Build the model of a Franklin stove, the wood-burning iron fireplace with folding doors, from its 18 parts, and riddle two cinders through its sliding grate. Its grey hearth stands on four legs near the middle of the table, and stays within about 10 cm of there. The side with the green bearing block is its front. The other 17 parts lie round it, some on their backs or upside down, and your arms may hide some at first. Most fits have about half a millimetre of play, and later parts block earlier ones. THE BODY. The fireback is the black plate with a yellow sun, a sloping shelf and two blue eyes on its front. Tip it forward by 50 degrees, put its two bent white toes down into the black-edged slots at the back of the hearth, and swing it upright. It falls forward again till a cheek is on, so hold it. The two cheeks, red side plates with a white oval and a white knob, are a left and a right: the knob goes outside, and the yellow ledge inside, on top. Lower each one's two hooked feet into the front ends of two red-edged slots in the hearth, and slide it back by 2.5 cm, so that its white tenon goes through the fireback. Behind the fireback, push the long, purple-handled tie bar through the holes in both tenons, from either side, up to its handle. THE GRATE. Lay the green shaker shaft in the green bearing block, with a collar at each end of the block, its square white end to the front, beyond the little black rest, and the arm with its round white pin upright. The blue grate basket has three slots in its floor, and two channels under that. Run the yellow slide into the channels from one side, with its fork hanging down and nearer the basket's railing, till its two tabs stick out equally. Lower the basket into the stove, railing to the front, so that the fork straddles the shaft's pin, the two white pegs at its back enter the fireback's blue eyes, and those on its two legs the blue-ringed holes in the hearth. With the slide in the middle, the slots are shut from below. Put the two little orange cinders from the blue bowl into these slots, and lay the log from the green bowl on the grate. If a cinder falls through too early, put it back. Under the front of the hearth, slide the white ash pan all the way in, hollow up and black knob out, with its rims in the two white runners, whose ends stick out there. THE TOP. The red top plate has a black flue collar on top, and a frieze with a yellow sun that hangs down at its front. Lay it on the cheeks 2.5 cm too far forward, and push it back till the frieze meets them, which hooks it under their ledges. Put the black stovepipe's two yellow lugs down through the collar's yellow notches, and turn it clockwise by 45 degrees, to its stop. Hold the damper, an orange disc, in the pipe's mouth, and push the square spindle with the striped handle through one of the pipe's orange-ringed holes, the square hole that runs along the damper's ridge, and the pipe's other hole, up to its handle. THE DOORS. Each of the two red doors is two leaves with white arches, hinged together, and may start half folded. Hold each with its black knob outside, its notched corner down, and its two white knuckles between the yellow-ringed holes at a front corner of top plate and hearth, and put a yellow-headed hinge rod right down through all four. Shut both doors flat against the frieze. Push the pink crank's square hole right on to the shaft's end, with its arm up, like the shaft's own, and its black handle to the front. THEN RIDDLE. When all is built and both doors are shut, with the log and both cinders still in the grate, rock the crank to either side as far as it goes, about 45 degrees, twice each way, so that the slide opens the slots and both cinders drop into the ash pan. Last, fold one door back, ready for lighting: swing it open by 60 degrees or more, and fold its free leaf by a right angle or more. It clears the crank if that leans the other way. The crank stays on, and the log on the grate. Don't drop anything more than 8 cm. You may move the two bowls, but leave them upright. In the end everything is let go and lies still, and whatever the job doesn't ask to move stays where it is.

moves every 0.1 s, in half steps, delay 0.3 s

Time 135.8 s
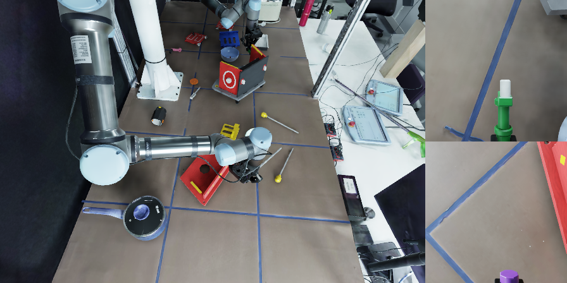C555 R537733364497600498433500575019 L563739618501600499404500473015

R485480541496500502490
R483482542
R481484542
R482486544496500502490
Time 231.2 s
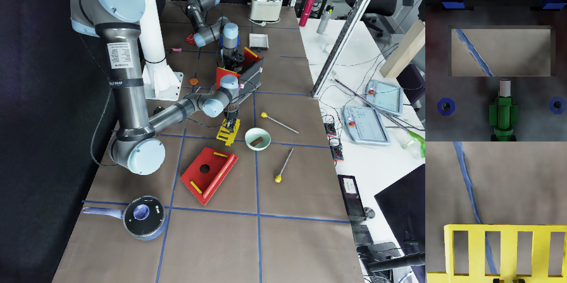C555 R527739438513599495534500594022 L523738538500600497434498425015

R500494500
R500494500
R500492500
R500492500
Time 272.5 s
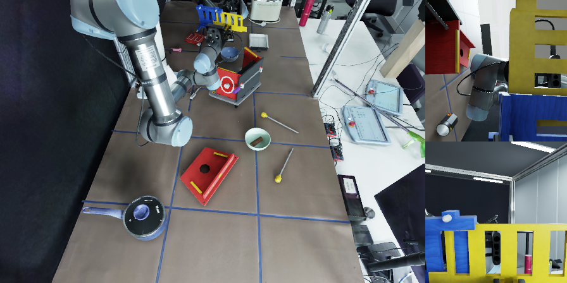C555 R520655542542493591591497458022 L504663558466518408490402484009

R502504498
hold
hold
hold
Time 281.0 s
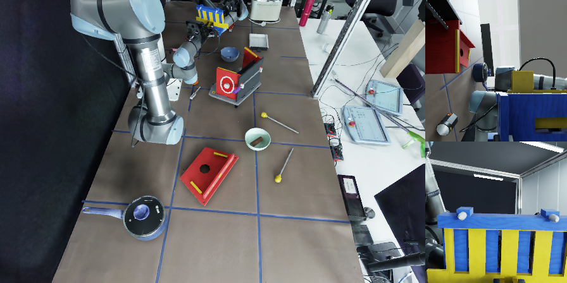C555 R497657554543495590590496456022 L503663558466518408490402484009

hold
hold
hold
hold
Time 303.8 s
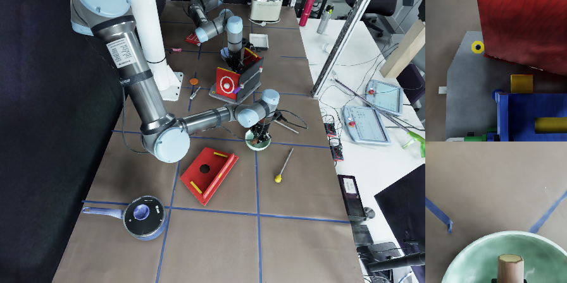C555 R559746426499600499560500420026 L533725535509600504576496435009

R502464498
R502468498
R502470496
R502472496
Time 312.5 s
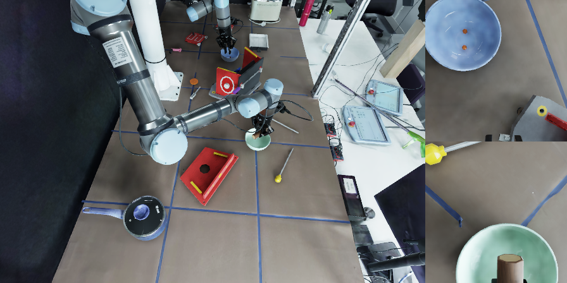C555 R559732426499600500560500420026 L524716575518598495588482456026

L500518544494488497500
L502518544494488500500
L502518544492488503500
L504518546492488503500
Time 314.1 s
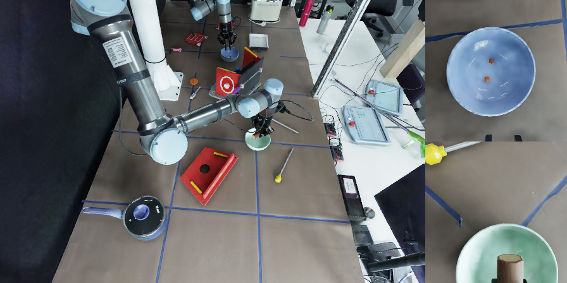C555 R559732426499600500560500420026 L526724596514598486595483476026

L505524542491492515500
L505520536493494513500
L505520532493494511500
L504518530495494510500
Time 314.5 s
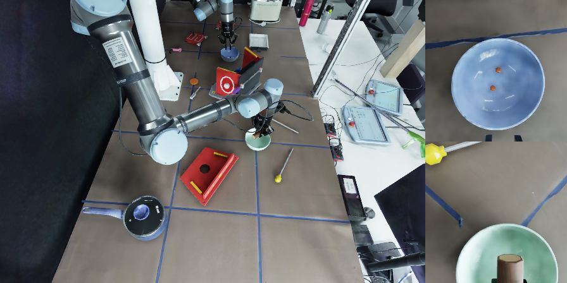C555 R559732426499600500560500420026 L526727601509598483597488480026

L504518528495494508500
L504518526495494508500
L504518524497494508500
L504516522497494506500
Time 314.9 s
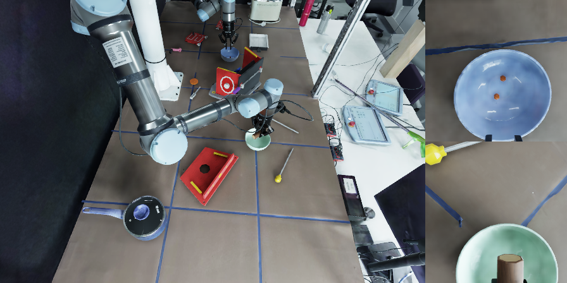C555 R559732426499600500560500420026 L527729605505598480598492482026

L502514520497494506500
L501514518497496506500
L501512518497496506500
L501512516498496504500
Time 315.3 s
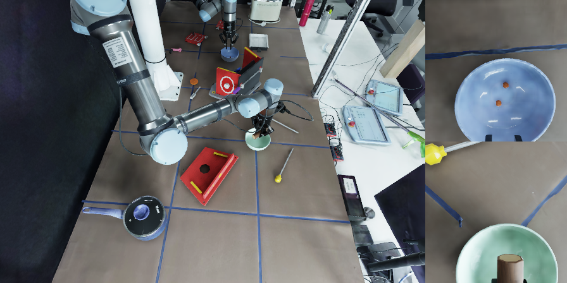C555 R559732426499600500560500420026 L527730608502598478599494485026

L501512514
L503510514498496504500
L503510512
L503508510
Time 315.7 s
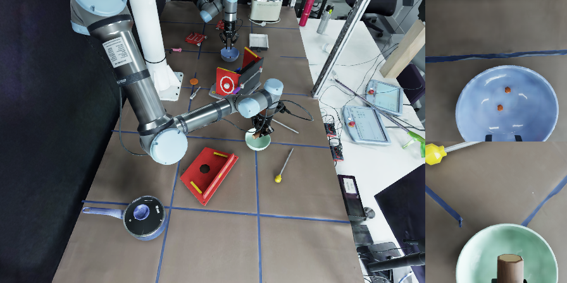C555 R559732426499600500560500420026 L528732610500597477599496487026

L501508510
L501508510498498504500
L501508510
L501508508
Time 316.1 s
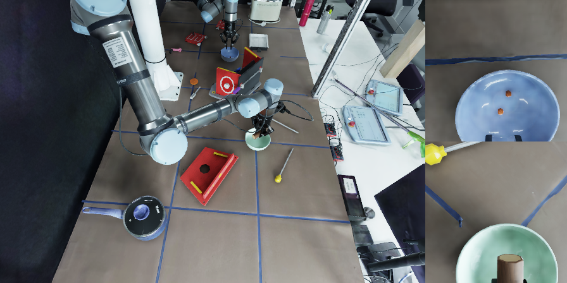C555 R559732426499600500560500420026 L528732611500597476599497488026

L500508506
L500508506
L500508506498496502500
L500510506
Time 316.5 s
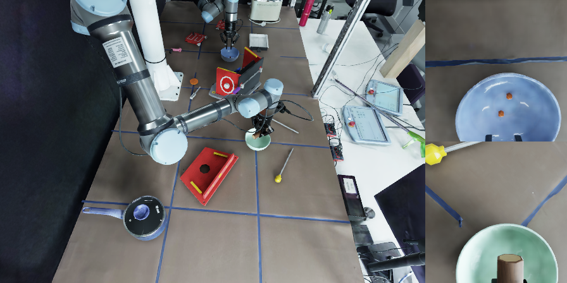C555 R559732426499600500560500420026 L528733612498597475599499488026

L500510506
L500510506
L500510506500496502500
L500508504
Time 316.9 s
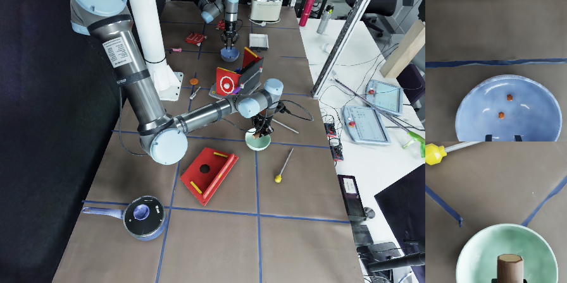C555 R559732426499600500560500420026 L528733612498597475599499489026

L500506504
L500504502
L500504502
hold
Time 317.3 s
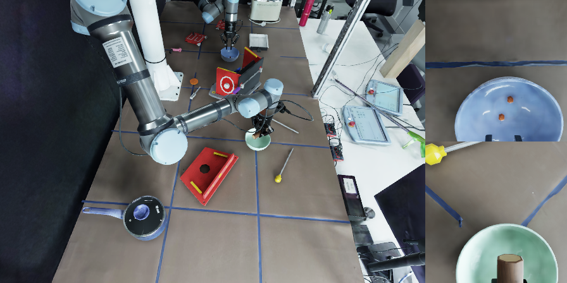C555 R559732426499600500560500420026 L528734613498597474600500490026

hold
hold
hold
hold
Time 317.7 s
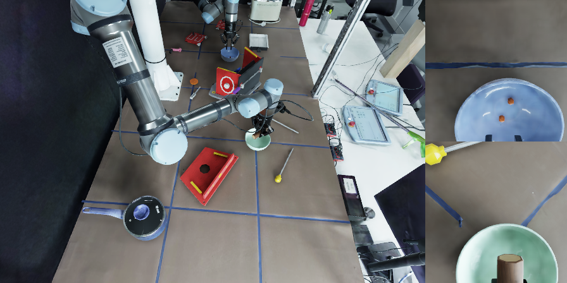C555 R559732426499600500560500420026 L528735613498597474600500491026

hold
L500510496
L501522494
L501534492
L499538490
L499542490
L499544488
L499546488
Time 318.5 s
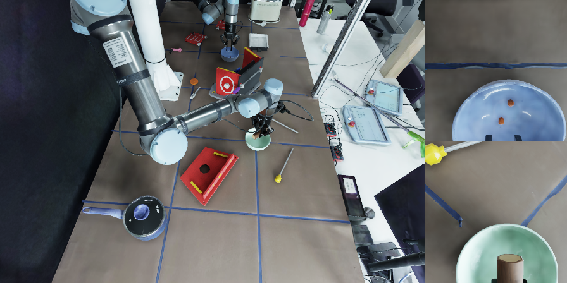C555 R559732426499600500560500420026 L528737613498597474600500491026

L499546488
L499548488
L499548488
L497550488
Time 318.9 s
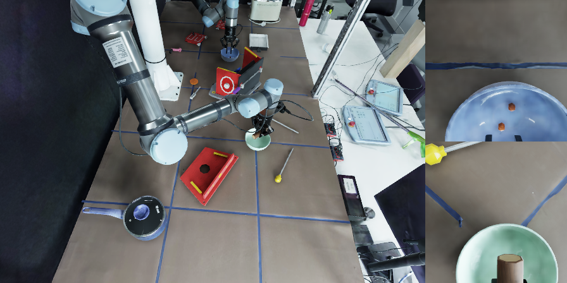C555 R559732426499600500560500420026 L528742611498597474600500491026

L497546488
L497540490
L497534490
L500524494
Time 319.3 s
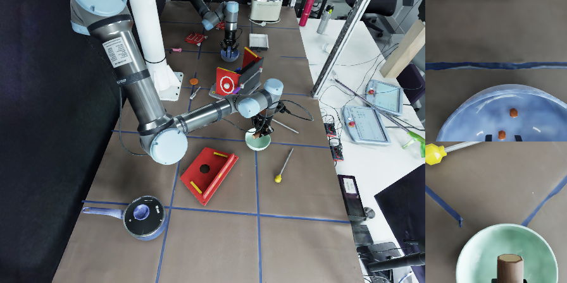C555 R559732426499600500560500420026 L528748610498597475600500491026

L500516496
L500510498500502500475
L498506498500502500475
L498502498500502500475
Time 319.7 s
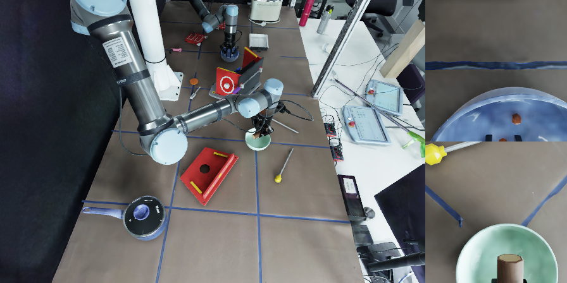C555 R559732426499600500560500420026 L528752609498597475600500491026

hold
L498500500500500500487
L500500500500500500493
L500500500500500500493
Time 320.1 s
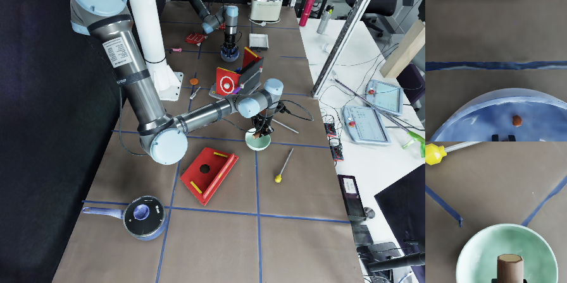C555 R559732426499600500560500420026 L528753609497597475600500490010

L500500500500500500493
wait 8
L500488500
L500476500
L500464500
L500460502
L502456504
L502454502
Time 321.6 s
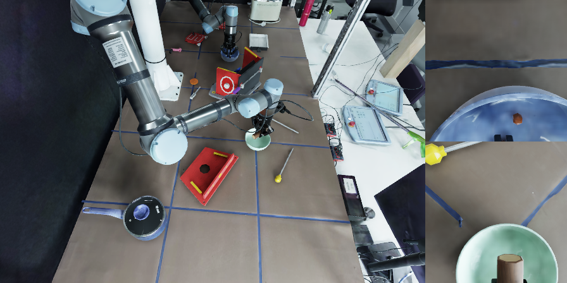C555 R559732426499600500560500420026 L528752608497597475599500490008

L502452502
L502450502
L502448502
L502448502
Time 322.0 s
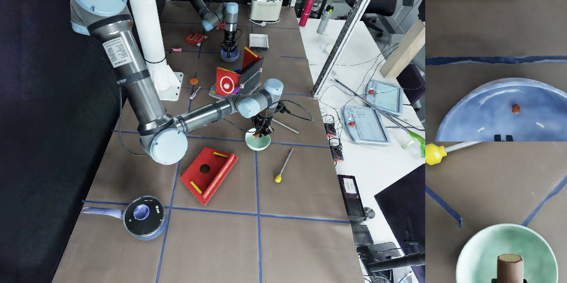C555 R559732426499600500560500420026 L528747608497597475599500490008

L502446502
L502448502
L502454502
L502460504
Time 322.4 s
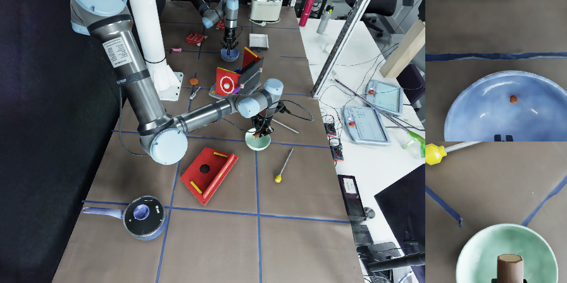C555 R559732426499600500560500420026 L528741608497597475599500490008

L502470504
L504480504
L504488502
L504492502
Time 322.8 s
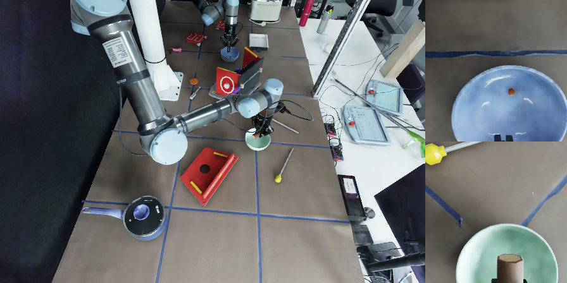C555 R559732426499600500560500420026 L528736608497597475599500490008

L502496502
L502496502
hold
hold
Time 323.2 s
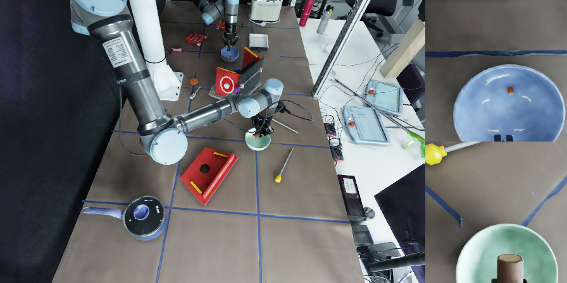C555 R559732426499600500560500420026 L528734609497597475600500490008

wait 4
L500492496500498500493
L500482494500494500493
L497474486498492500493
L496470478498488498493
L496472470498488496493
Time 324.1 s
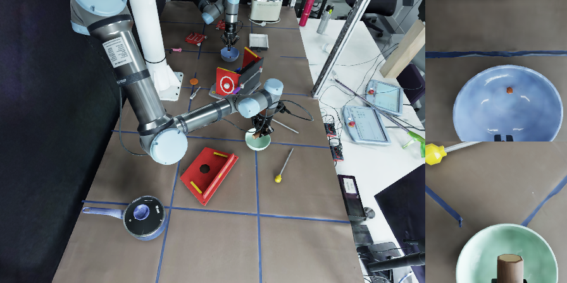C555 R559732426499600500560500420026 L528734609498597474600500490008

L495476462496486496493
L490480457496488496493
L490482453496488494493
L490480451496488494493
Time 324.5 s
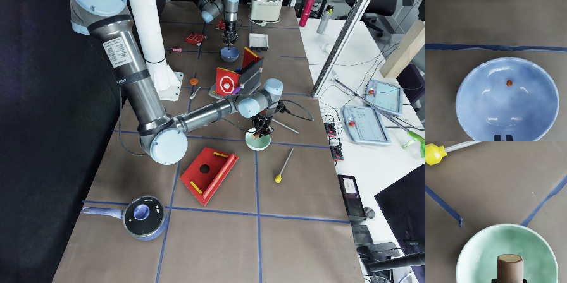C555 R559732426499600500560500420026 L528730607499596474600499495008

L490482451496488494493
L490484451494488495493
L490486451493488493493
L490486449493488493493
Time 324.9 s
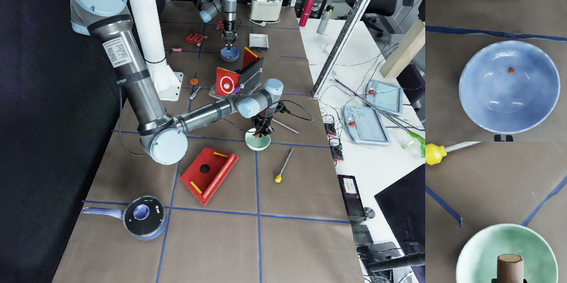C555 R559732426499600500560500420026 L527728602503596472600497500008

L490486447493488493493
L490488447493488493493
L490488447493488493493
L490488447491488491493
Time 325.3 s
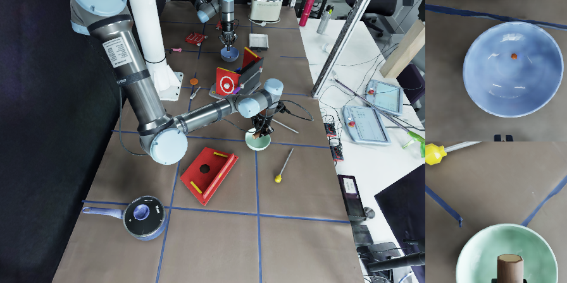C555 R559732426499600500560500420026 L526726597507595470600495505008

L490488447491488491493
L492488447491488491493
L492488447493490493493
L492488447493490493493
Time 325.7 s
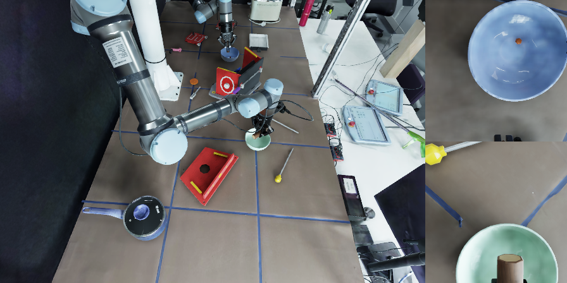C555 R559732426499600500560500420026 L525725591512594468599491511008

L492488447493490493493
L492488449493488493493
L492488449493488491493
L492488449493488491493
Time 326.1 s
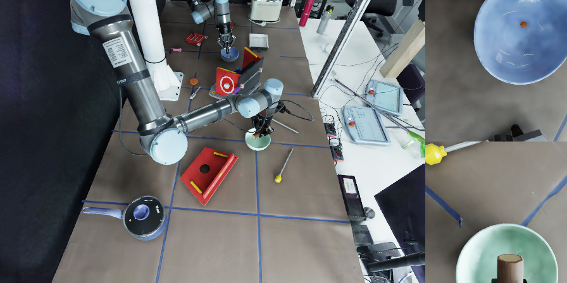C555 R559732426499600500560500420026 L524723585516593466598488515008

L492488449493488491493
L494488448495488492493
L496488448496488494493
L498486448498488494493
